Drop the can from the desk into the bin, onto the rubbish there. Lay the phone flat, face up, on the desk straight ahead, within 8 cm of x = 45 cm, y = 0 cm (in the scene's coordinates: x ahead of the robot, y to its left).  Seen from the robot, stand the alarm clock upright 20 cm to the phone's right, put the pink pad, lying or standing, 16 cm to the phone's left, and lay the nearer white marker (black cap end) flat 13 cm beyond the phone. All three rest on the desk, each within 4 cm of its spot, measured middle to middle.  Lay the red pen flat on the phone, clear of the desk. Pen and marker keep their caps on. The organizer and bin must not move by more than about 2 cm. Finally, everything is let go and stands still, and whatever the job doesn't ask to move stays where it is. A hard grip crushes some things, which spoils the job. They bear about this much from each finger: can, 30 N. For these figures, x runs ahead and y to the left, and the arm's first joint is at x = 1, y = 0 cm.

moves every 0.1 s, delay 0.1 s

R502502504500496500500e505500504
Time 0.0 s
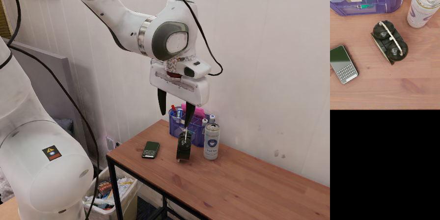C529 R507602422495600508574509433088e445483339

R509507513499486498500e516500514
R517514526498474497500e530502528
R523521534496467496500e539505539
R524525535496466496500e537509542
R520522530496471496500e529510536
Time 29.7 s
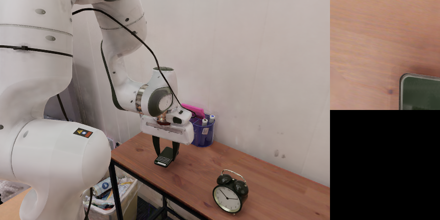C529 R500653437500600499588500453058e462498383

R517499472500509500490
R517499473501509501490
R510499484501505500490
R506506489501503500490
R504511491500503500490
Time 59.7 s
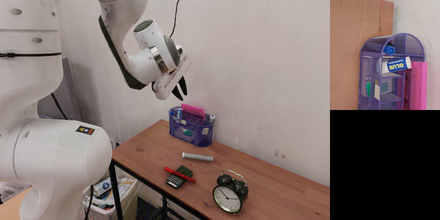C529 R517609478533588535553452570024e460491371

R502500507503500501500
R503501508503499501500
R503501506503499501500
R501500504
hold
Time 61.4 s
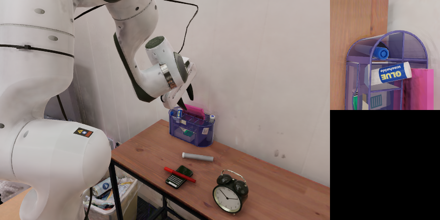C529 R523623487531587539553450569049e464501386

R509522512
R507518510
R504509507
R502505505
R501502502500499500495
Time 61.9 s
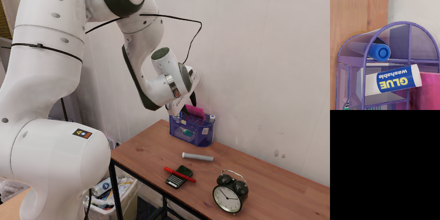C529 R527632491531587539553450569049e466508394

R501500500500499500495
R501500500500500500490
R500499501501500500490
R499499501500500500490
R499500500500500500490
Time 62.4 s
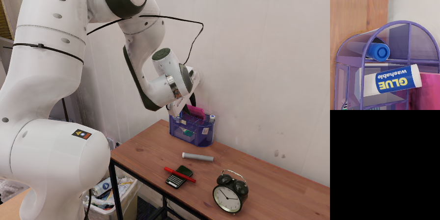C529 R527632492531587539553450569035e467509394

R500500500500500500490
R500499500500500500490
R500499500500500500490
R500500499500500500490
R500500499500500500490
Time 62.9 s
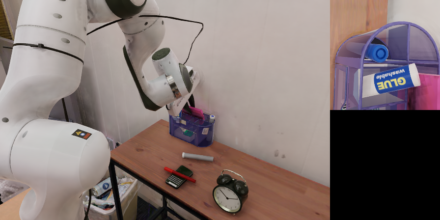C529 R527632492531587539553450569018e467509394

R500500499500500500491
R500500500500500500495
R500500500500500500495
R499495499500500500495
R499490498500500500505
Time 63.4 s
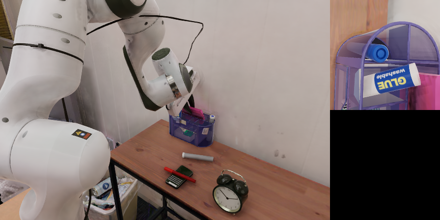C529 R527632492531587539553450569017e467508393

R497478496
R495470494
R494467493
R494469493
R495478496
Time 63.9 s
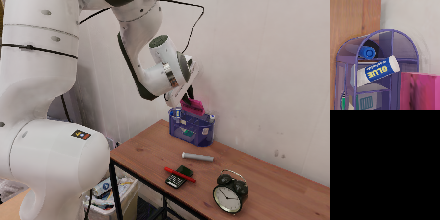C529 R525620489531587539553450568017e466501385

R496485497
R498494499
hold
hold
hold
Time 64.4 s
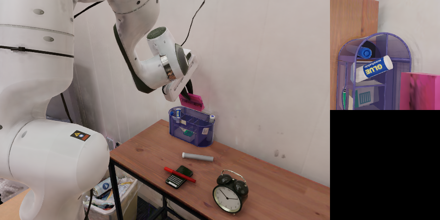C529 R524614488531587539553450569017e465498381

hold
hold
hold
R496500497500501500500
R491501493499502501500
R481500484498503502500
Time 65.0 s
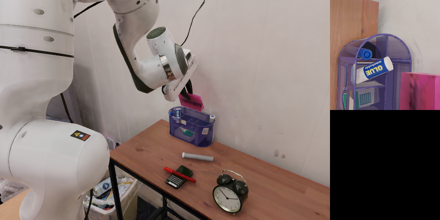C529 R523615488531587539554451568017e464497380

R476498478498504502500
R473498475498505502500
R473499475498505502500
R474501477498505502500
R474501476498506502500
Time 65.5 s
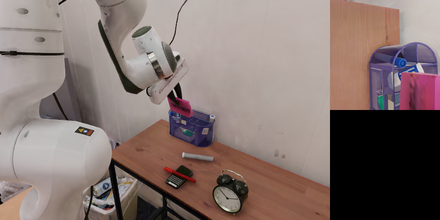C529 R511615477530590533561456566017e460492373

R474504476498506502500
R474505477498505502500
R475509477498505502500
R475511477498505502500
R476514479498505502500
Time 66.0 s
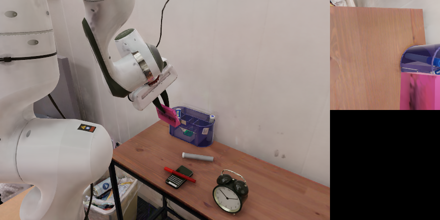C529 R498618465529592526569461561017e457489366

R477515480498505502500
R478518481498505503500
R478519481498505503500
R479521482498505502500
R479522483498505502500
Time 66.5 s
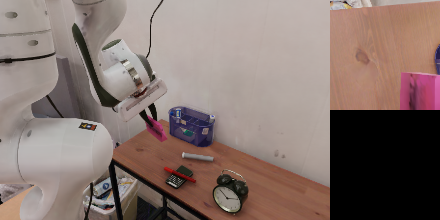C529 R486627455527594520576467556017e456488365

R479523484499505502500
R481524484499505502500
R487528489499503501500
R491532494
R497529500
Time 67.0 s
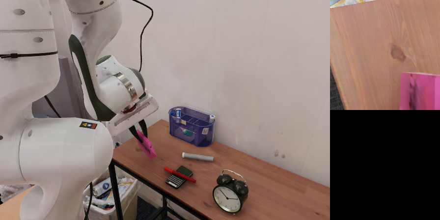C529 R477640447525596515581471551017e454491372

R500525501
R501514501
R500509501
R499502500
hold
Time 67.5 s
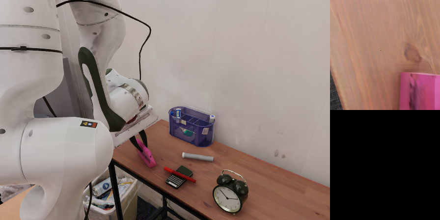C529 R477649447525596515581471551017e453496382

R499500500500501501523
R500500500500501501523
R499500499500500501514
R499501499
hold
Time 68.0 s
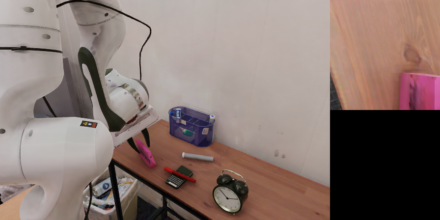C529 R477650447525596515581471551039e453496381

hold
hold
R499493500
R499486499
R497472497
R496463495
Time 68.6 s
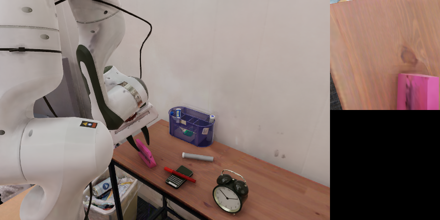C529 R477646447524596515581471551039e453494378

R497459496
R499460497
R500471498
R499480498
R498493497
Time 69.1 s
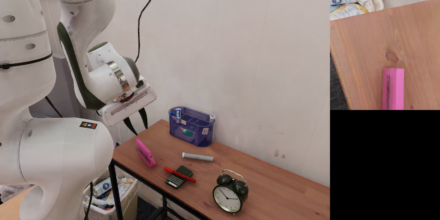C529 R476627447525596515581471551039e454486359

R499499498
R499501499
hold
hold
hold
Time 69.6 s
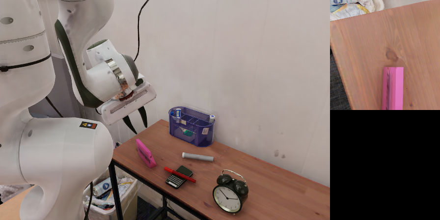C529 R476626446525596515581471551039e454486357

hold
hold
hold
hold
hold
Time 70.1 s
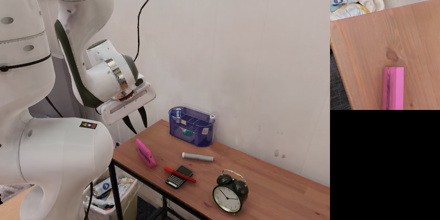C529 R476626446525596515581471551039e454486357

hold
hold
hold
hold
hold
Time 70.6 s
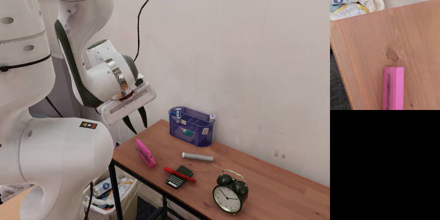C529 R476626446525596515581471551039e454486357

done
